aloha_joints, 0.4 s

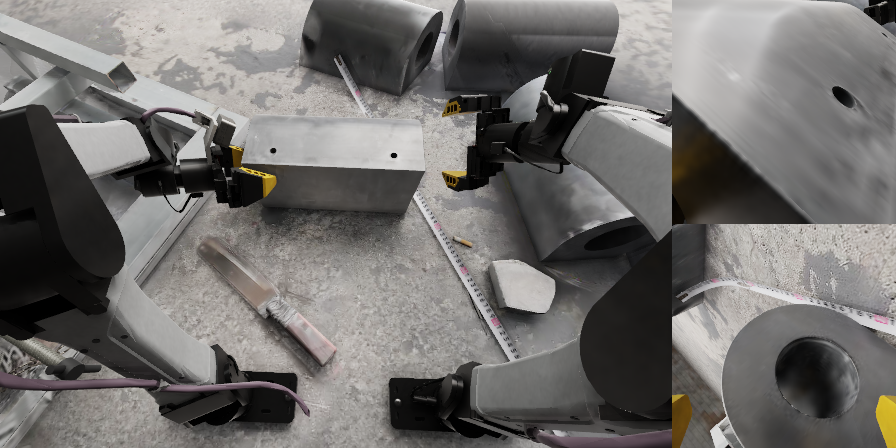R joints -15 99 68 -30 -38 67, 416 -181 140, 54 50 -68, -74 -11 -67, 94. L joints 23 113 69 -51 72 65, 369 158 116, 35 -88 -31, -76 -46 46, 94. Camera 57 4 559, 42 3 -91, 4 -100 -2
[0.393, 1.973, 1.209, -0.883, 1.260, 1.140, 1.00, -0.269, 1.719, 1.194, -0.526, -0.665, 1.174, 1.00]

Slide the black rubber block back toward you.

[0.347, 1.917, 1.121, -0.883, 1.321, 1.094, 1.00, -0.269, 1.719, 1.194, -0.526, -0.665, 1.174, 1.00]
